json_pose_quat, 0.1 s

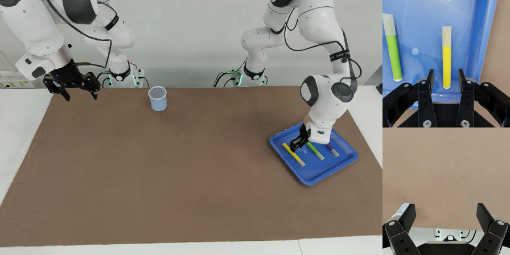R 535 -370 331, -7 2 -100, 4 -100 -2, 88. L 588 460 60, 0 0 -100, 47 -88 0, 43. Camera 1051 -32 875, -58 3 -81, 4 100 2
{"right": {"position": [0.535, -0.370, 0.331], "rotation": [0.011, -0.999, -0.018, 0.037], "gripper": 0.088}, "left": {"position": [0.588, 0.460, 0.060], "rotation": [0.001, 0.971, 0.240, -0.001], "gripper": 0.043}}

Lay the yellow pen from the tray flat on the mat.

{"left": {"position": [0.588, 0.461, 0.032], "rotation": [-0.001, 0.971, 0.241, -0.001], "gripper": 0.042}}
